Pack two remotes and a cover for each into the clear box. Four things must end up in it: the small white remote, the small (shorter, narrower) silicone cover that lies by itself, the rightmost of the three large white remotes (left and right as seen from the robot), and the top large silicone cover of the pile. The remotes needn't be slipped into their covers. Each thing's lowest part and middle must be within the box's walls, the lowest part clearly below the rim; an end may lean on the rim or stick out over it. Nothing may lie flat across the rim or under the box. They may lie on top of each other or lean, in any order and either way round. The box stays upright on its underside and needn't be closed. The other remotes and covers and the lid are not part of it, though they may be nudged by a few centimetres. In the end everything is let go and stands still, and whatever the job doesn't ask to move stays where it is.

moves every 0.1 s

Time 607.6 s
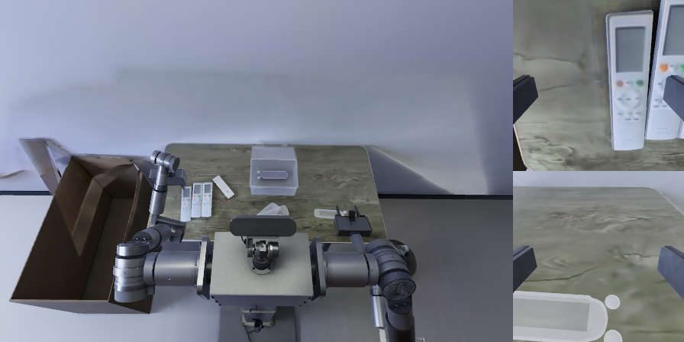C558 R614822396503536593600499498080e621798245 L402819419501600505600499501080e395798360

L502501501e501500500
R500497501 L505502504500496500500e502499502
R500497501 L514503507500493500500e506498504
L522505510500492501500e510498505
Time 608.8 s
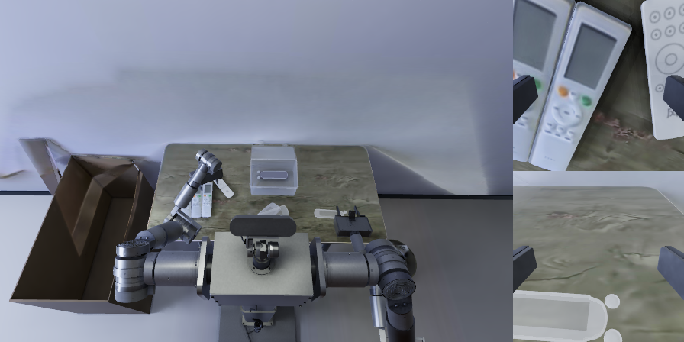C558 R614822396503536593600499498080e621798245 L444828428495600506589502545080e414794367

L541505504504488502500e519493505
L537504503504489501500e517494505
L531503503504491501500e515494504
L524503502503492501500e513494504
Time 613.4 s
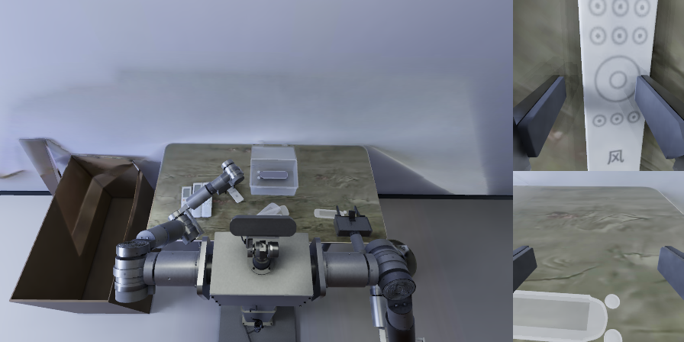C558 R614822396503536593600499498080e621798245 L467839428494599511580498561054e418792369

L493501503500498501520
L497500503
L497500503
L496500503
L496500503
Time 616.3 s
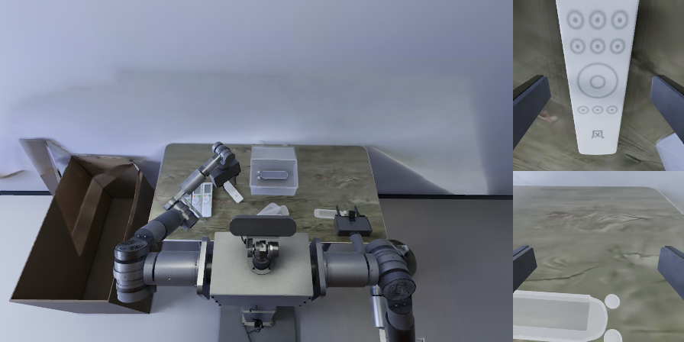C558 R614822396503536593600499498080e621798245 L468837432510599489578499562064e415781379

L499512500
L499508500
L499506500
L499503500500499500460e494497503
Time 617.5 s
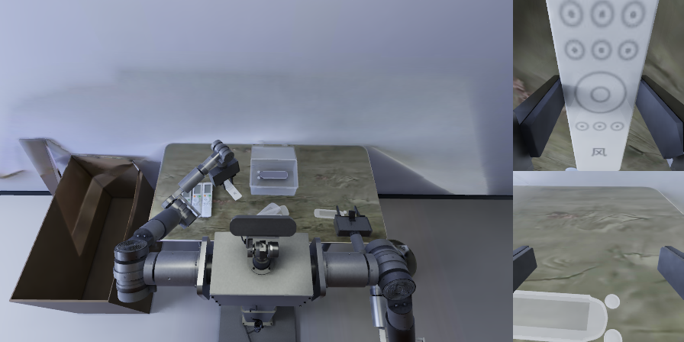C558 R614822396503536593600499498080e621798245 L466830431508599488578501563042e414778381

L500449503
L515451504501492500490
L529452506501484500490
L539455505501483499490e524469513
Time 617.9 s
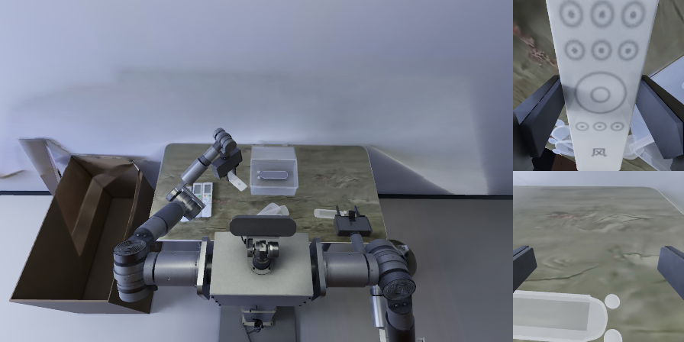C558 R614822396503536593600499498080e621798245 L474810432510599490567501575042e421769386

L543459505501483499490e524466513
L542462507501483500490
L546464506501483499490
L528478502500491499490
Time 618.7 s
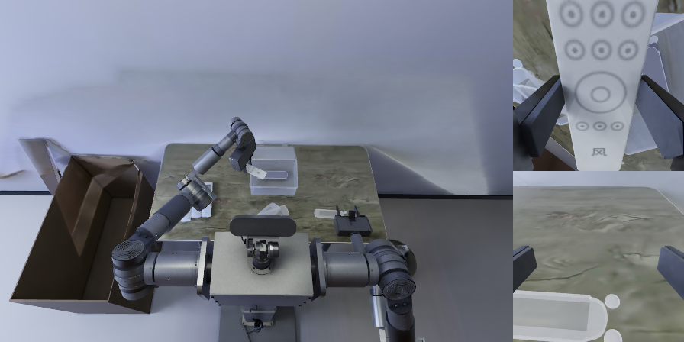C558 R614822396503536593600499498080e621798245 L493795434513599493546500589042e433754390

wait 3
L506503500500497500490e502499500
L523513500500491500490e508494500
L539524500499484501490e514488500
L545530500499479501490e519484499
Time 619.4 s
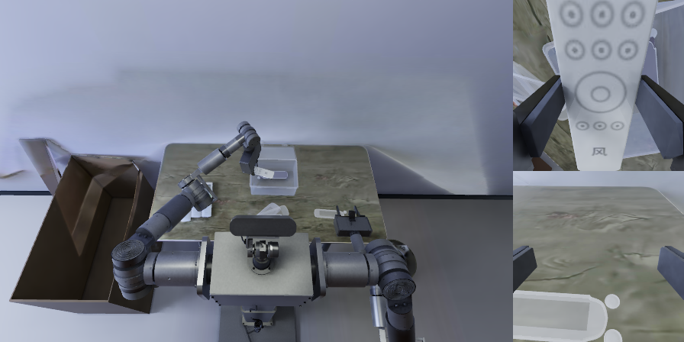C558 R614822396503536593600499498080e621798245 L504803435515599495527501596042e436752390

L541531502500478501490e519484499
L532526504501480500490e517486498
L517516504501487501490e511491498
L506506502501496501490e505496499
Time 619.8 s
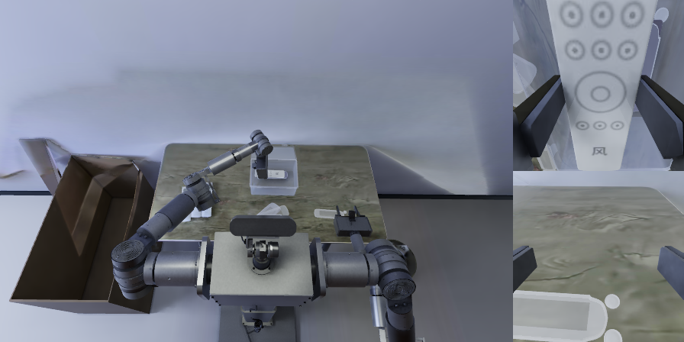C558 R614822396503536593600499498080e621798245 L515812437515599499503501600042e442747390

hold
hold
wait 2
L500506500
L500512500
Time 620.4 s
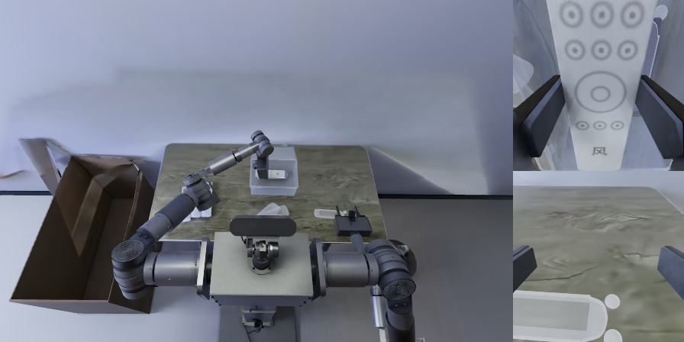C558 R614822396503536593600499498080e621798245 L516813437515599500503500600042e442747389

L500514500
L500515499e505514494
L499515499e505516493
L502515497
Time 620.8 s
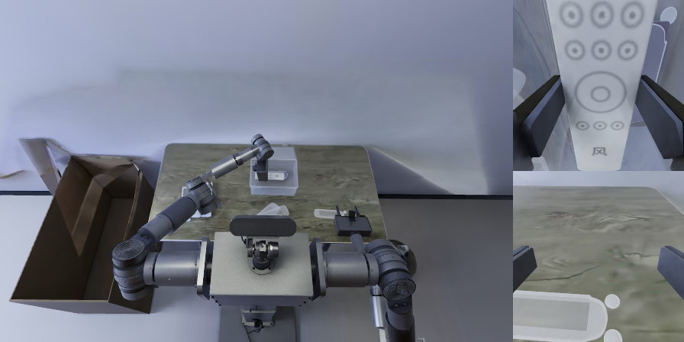C558 R614822396503536593600499498080e621798245 L515819437514599500503500600042e443752387

L501513498
L500513499
L500514499
L500515499
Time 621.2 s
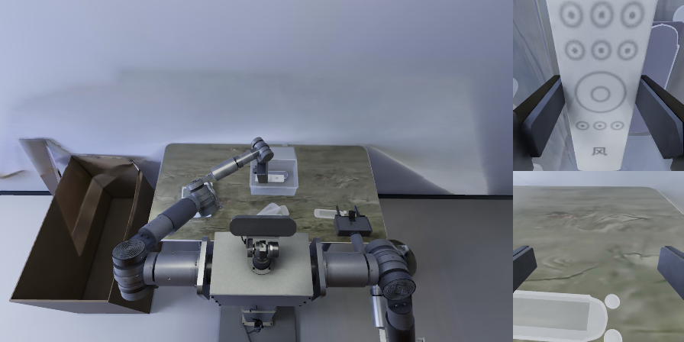C558 R614822396503536593600499498080e621798245 L516824437515599500503500600042e444754386

L500515499
L500514499
L499514500
L499513500
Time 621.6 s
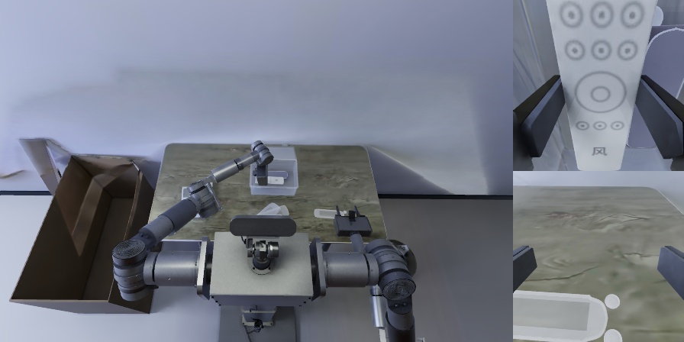C558 R614822396503536593600499498080e621798245 L516830437515599500503500600042e444756386

L500509499
L500506499
L500503500500500500514
L500501500499500500512
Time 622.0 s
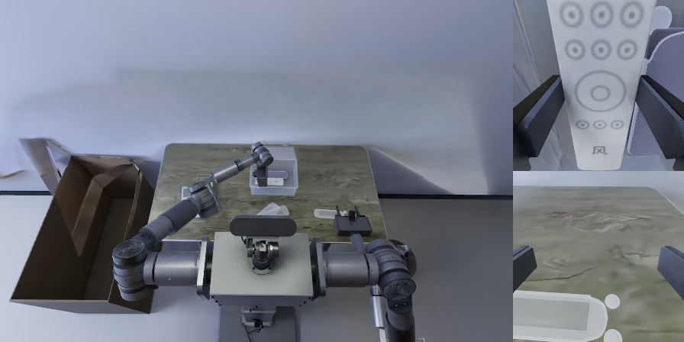C558 R614822396503536593600499498080e621798245 L516833437515599499503500600049e444756386

L500500500499500500508
Le499504499
Le499506498
Le499506498
L500479500e498500501
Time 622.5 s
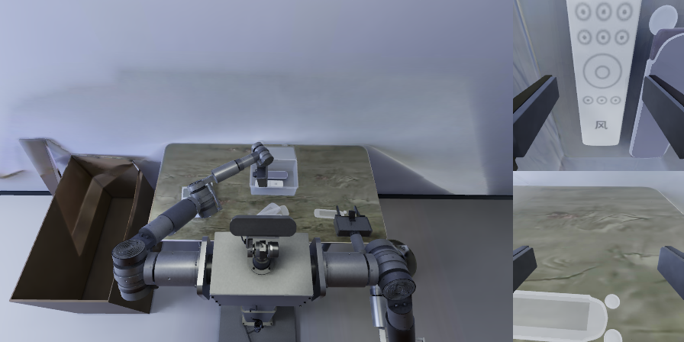C558 R614822396503536593600499498080e621798245 L515832437514599498503501600053e444754386

L500459499e497493504
L502451501
L502451502
L488451499502508500500
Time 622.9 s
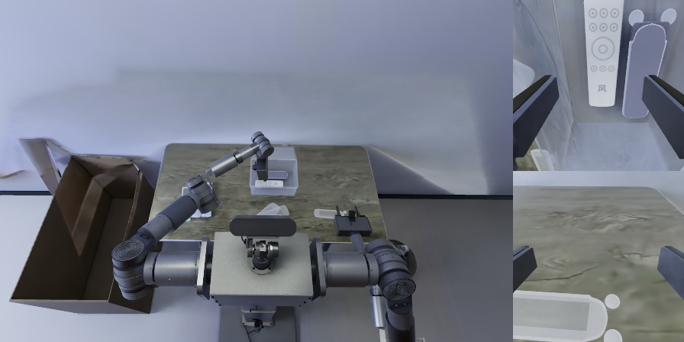C558 R614822396503536593600499498080e621798245 L515812436514599498506501600053e442749389

L474452495503516500500
L464457495502517501500
L459462495502517501500
L476479498502509500500
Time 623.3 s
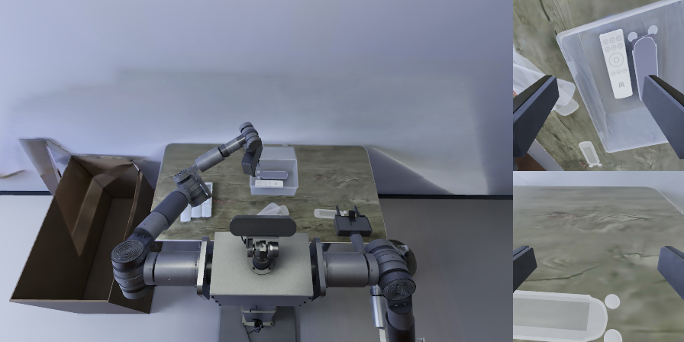C558 R614822396503536593600499498080e621798245 L501795432512599497530499595053e431747393

L493494502e497502500
Le504502498
hold
hold
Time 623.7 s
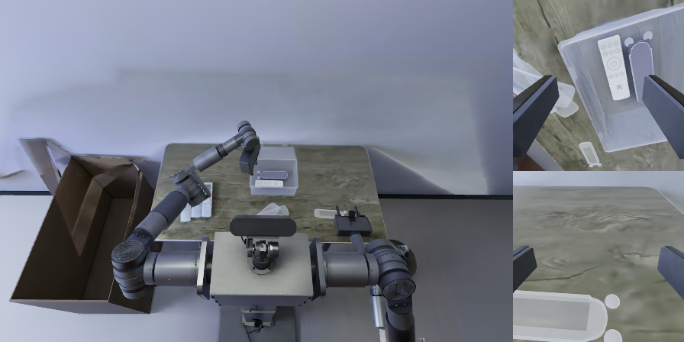C558 R614822396503536593600499498080e621798245 L500794433512599498530498595053e430747393

hold
L498502500500501500500e499501500
L492506501500504500500e494505500
L484510503501508501500e487509501
L476516504502511501500e479514500
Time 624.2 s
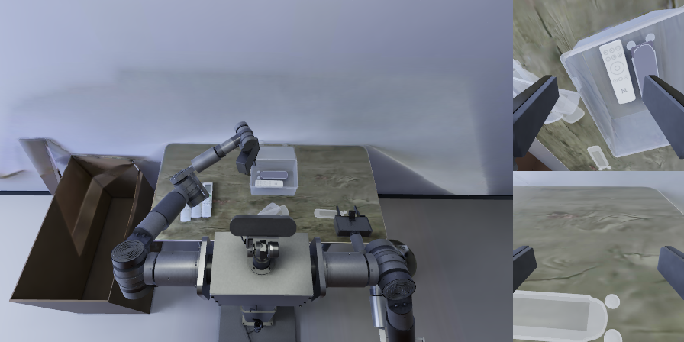C558 R614822396503536593600499498080e621798245 L497797433512599498540497592053e426750393

L470520503503514501500e472519499
L464524502503517501500e467522498
L459528500502519501500e463524496
L454530497502520502500e460525493
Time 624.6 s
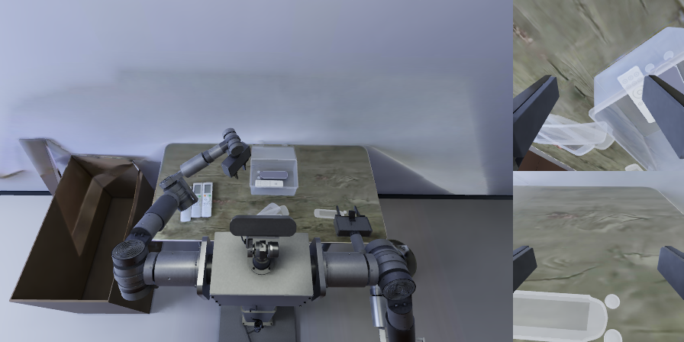C558 R614822396503536593600499498080e621798245 L482807433510599499564494577053e413759391

L452530494503522503500e458525491
L450531490503523503500e456524488
L450530486502523503500e456523486
L450528484501523504500e458520484
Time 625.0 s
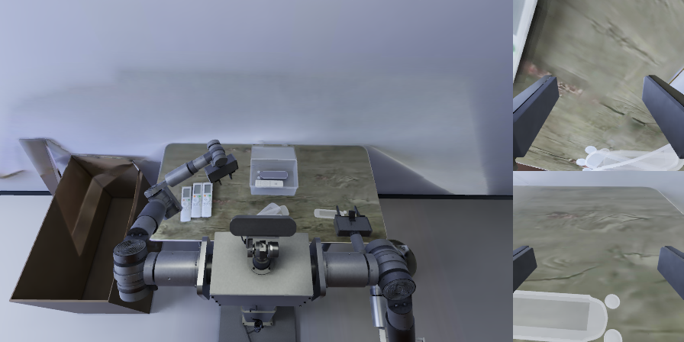C558 R614822396503536593600499498080e621798245 L462818428507600500588494548053e396768386

L452526483501522504500e460517483
L457523481500521503500e462514483
L462520480500519503500e466511483
L467516482500517503500e471509485
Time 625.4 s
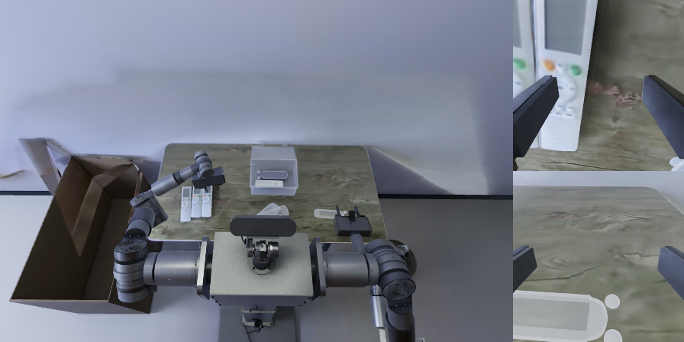C558 R614822396503536593600499498080e621798245 L446827420502600500599498517053e381774379

L473512484500514503500e477507487
L480509488500509502500e483504490
L488505493499505501500e489502494
L494502497e496501498
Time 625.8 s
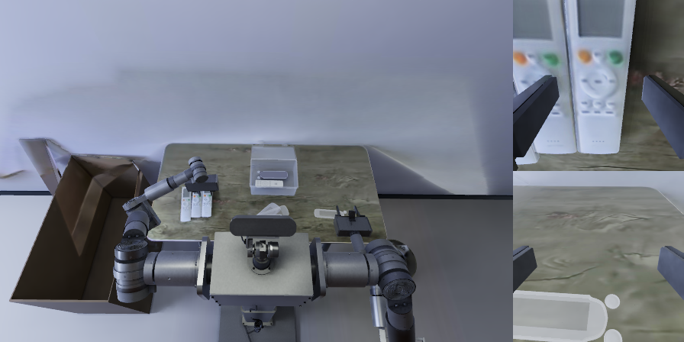C558 R614822396503536593600499498080e621798245 L439830416500600500600500504053e375776376

hold
hold
hold
hold
L501501500500500500463
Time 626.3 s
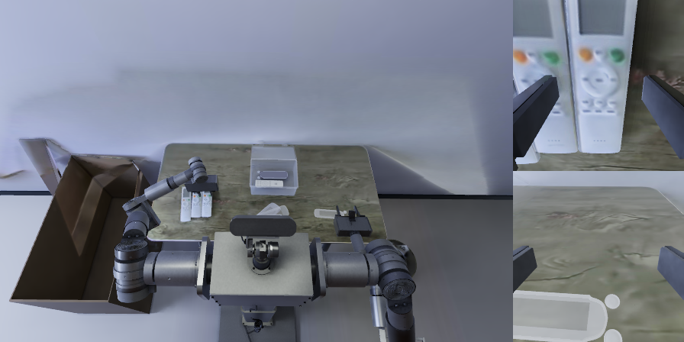C558 R614822396503536593600499498080e621798245 L439830416500600499600500504043e375776375

L501502499500500500463
L500502499500500500483e507514493
L500502499e510517492
L504503496
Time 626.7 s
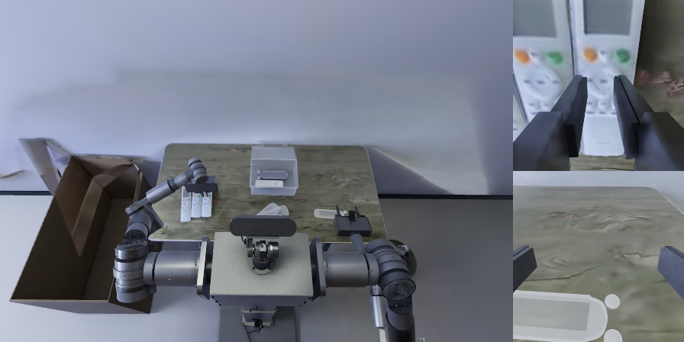C558 R614822396503536593600499498080e621798245 L438831415499600499600501504016e377780373

L503503498
L501502499
L500502499e506510494
L500502499e508512493
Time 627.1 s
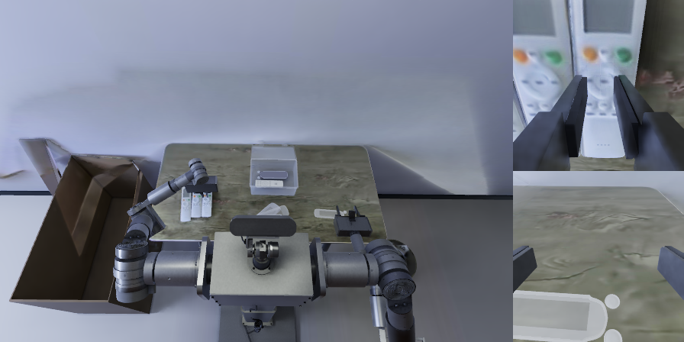C558 R614822396503536593600499498080e621798245 L438832415499600500600501504016e378782372

L503502498
L502502499
L501502500
L500502500
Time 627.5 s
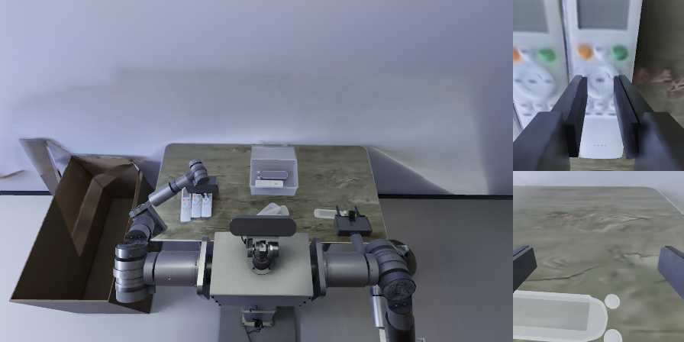C558 R614822396503536593600499498080e621798245 L439832415500600499600501504016e379784371

L500503500
L500503499e505508495
L500502499e506508495
L502503499
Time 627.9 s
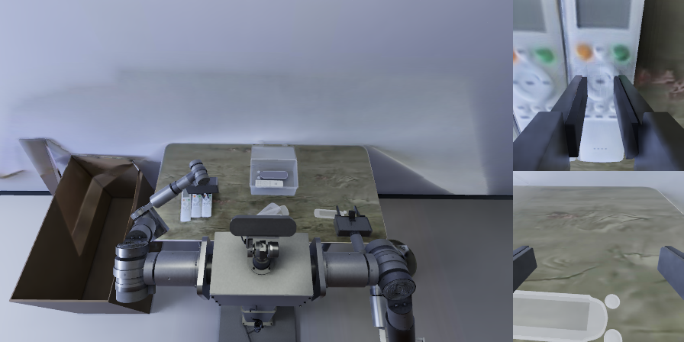C558 R614822396503536593600499498080e621798245 L439834415499600499600501504016e381786370

L501503500
L500502500
L500502500
L500503500
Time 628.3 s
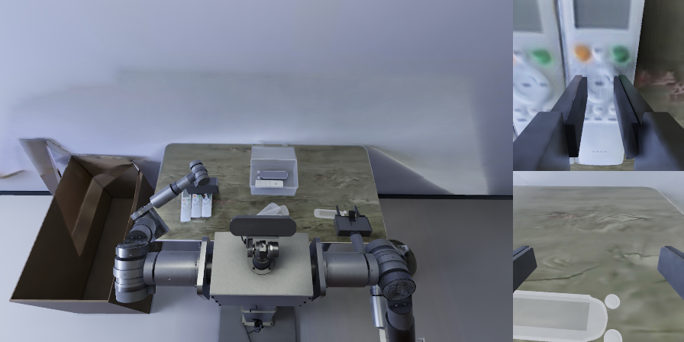C558 R614822396503536593600499498080e621798245 L439834415500600500600500504016e381786370

L500503500
L500502500
L500502500e504505496
L500502500e504506496
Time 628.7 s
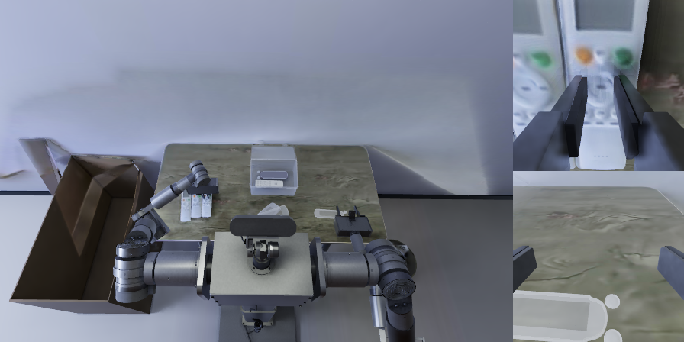C558 R614822396503536593600499498080e621798245 L439835415499600500600501504016e381787369

L502503499
L501503500
L500503500
L500502500
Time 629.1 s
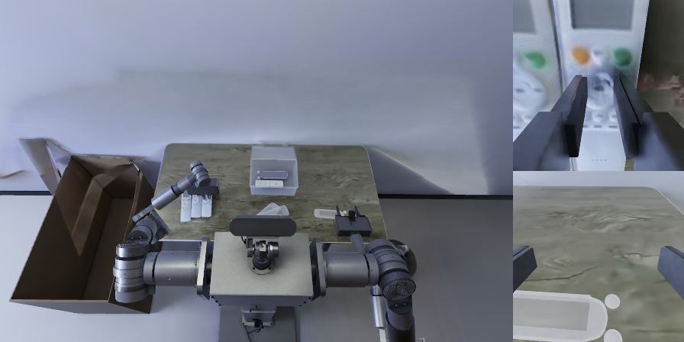C558 R614822396503536593600499498080e621798245 L439836415500600500600500504016e382788368

L500502499
L500503500
L500503500
hold
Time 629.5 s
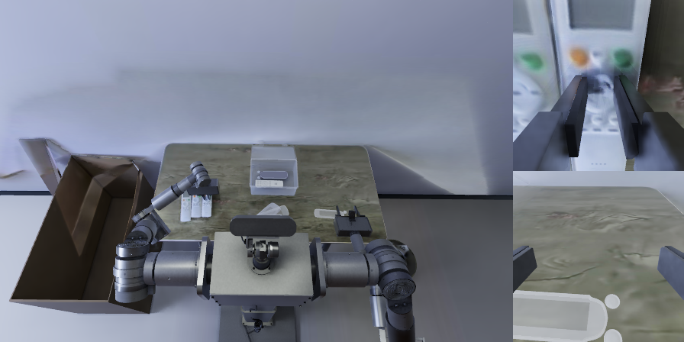C558 R614822396503536593600499498080e621798245 L439837415500600500600500504016e382788368

L500501500
L500502500
L500503500
L500502500
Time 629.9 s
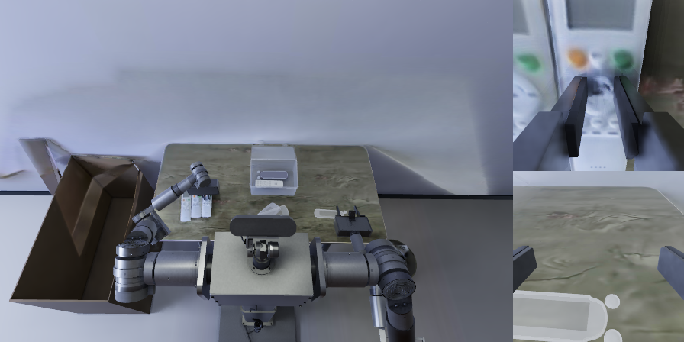C558 R614822396503536593600499498080e621798245 L439838415500600500600500504016e382789368

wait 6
L500501500
L506501500
L512501500
L515501500
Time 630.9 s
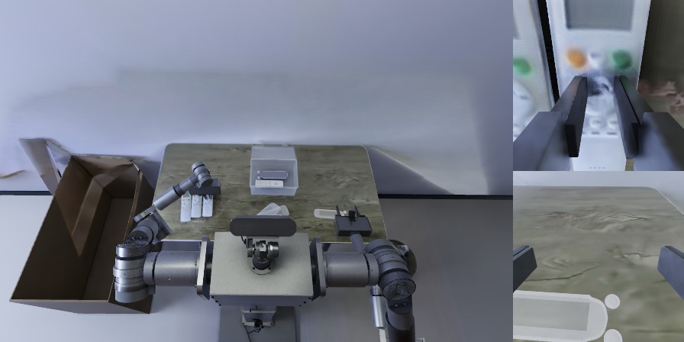C558 R614822396503536593600499498080e621798245 L441838415499600500600501504016e384789368

L511501500
L500500500
L500500500
L499506501
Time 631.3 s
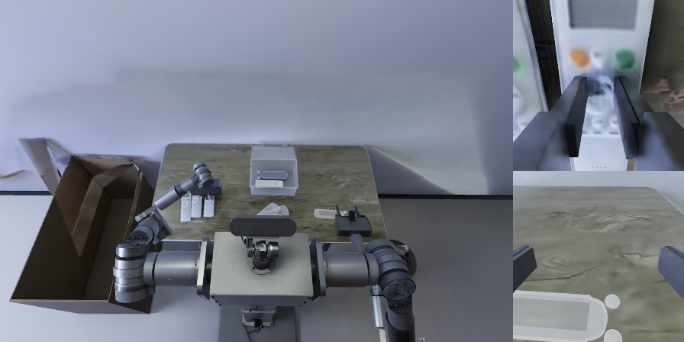C558 R614822396503536593600499498080e621798245 L442838415499600499600501504016e384789369

L497501499
L490505502
L493502500e495500498
L497501500
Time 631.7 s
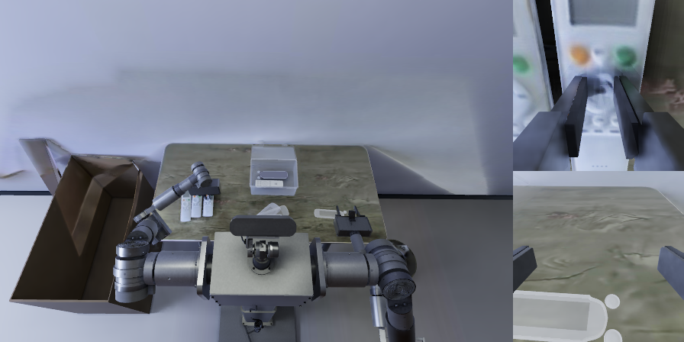C558 R614822396503536593600499498080e621798245 L441838415501600500600499504016e383789368

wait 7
L502500500
L504500500
L504500500
L504500500
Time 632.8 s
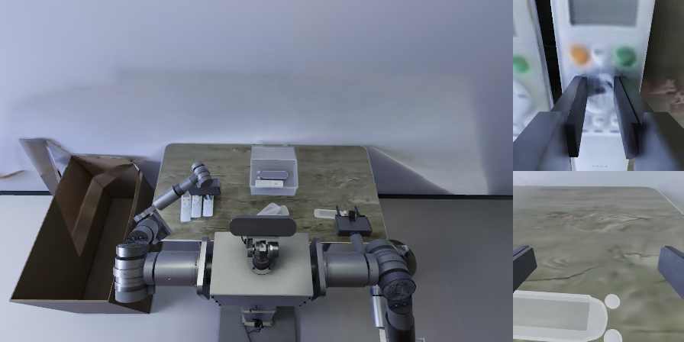C558 R614822396503536593600499498080e621798245 L441838415500600500600500504016e384789368

L504500500
L504500500
L504500500
L504500500e508504499
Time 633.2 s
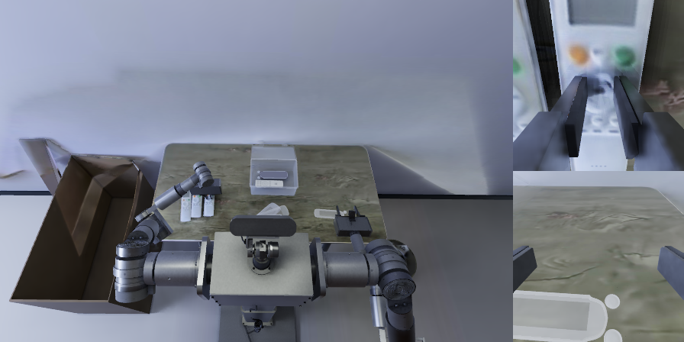C558 R614822396503536593600499498080e621798245 L442838415499600500600501504016e385789369

L504500500e509504498
L505500499
L504500499
L503500500
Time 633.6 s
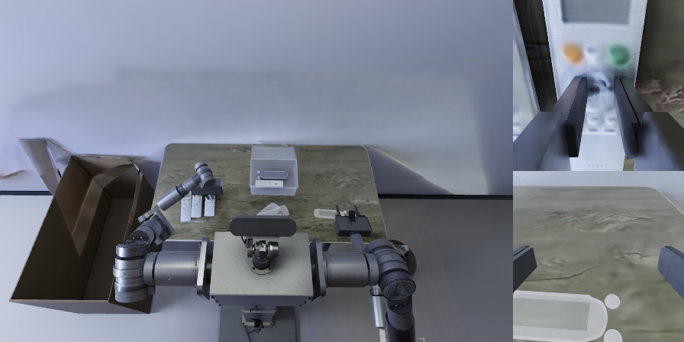C558 R614822396503536593600499498080e621798245 L444838415500600500600500504016e387790368

L502500500
hold
L502500500
L503500500
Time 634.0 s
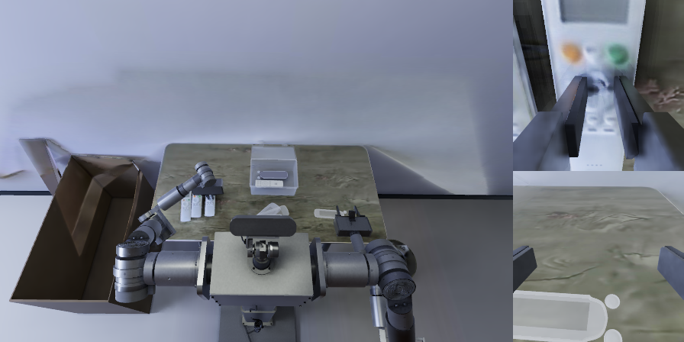C558 R614822396503536593600499498080e621798245 L444838415500600500600500504016e388790369

L503500500
L503500500
L503500500
L503500500
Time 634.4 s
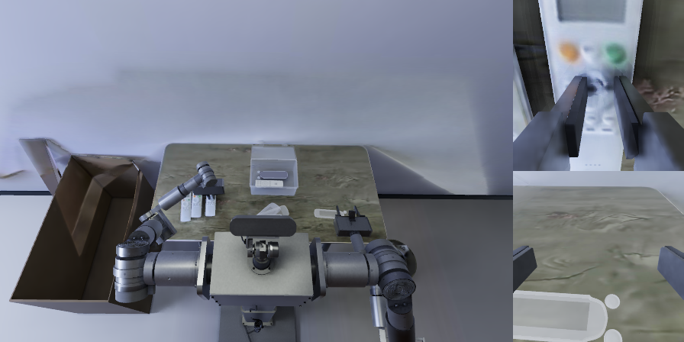C558 R614822396503536593600499498080e621798245 L445838415500600500600500504016e389790369

L502500500e507503498
Le506504498
L502500500
hold
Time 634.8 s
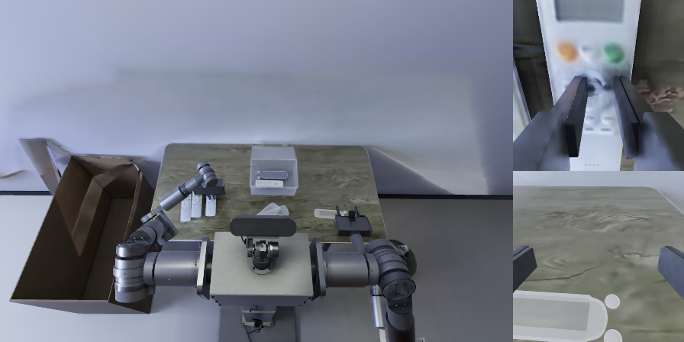C558 R614822396503536593600499498080e621798245 L446838415500600500600500504016e390791368

hold
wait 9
L496494500
L493488500
L493487504492500500540
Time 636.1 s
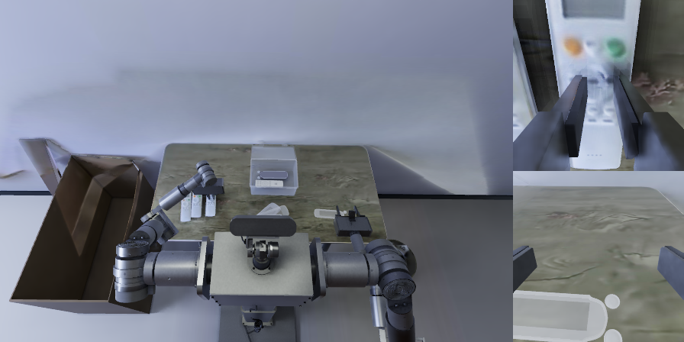C558 R614822396503536593600499498080e621798245 L444836415499600496600501504026e390789370

L494487507483500499540
L495486511482500499527
L496485511482500500507
L497491507490499500500
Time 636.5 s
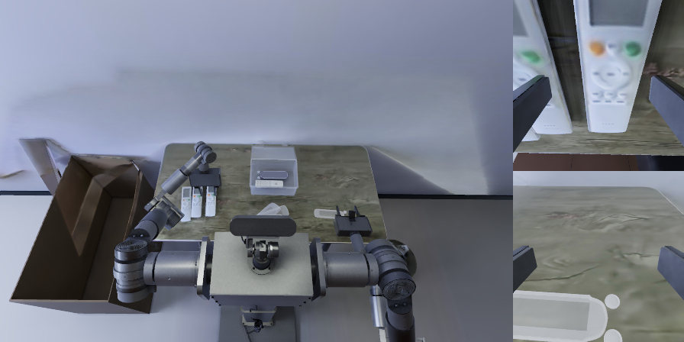C558 R614822396503536593600499498080e621798245 L442831418501596471600500503062e395780379

L500496505
hold
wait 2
L503505500
L506510501500501500500
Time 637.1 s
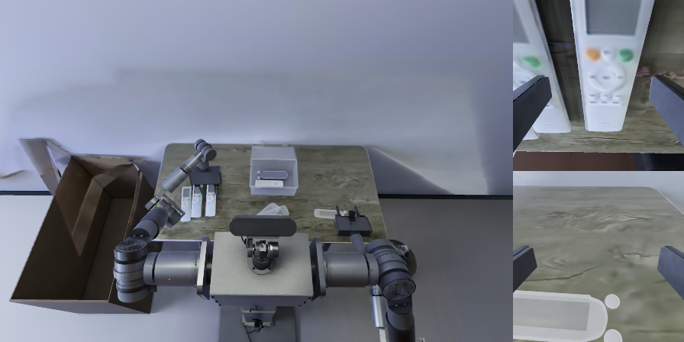C558 R614822396503536593600499498080e621798245 L443831419501596471600500503062e396779380

L507512501499502501500
L505508501
L502508500
L500512500
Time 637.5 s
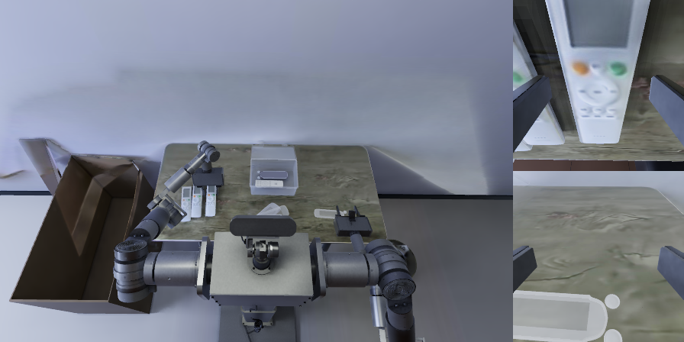C558 R614822396503536593600499498080e621798245 L444835419500595470600500502062e398779380

L500514500
L500512499
L500508499
L500506500
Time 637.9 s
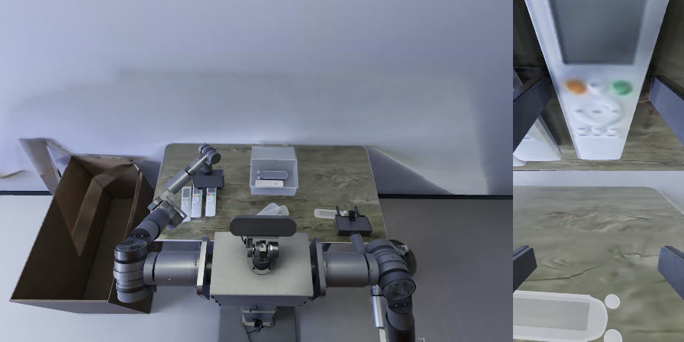C558 R614822396503536593600499498080e621798245 L444840419500595470600500502062e398780379

L500503500500500500460
L500500499500500500460
L499500500500500500460
L499501500500500500460
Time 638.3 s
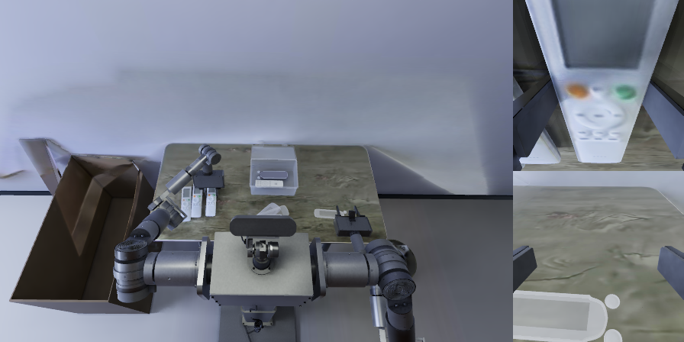C558 R614822396503536593600499498080e621798245 L444840419500595470600501502050e399780379

L500500500500500500460
L500480500
L500460500
L514453505501492499490
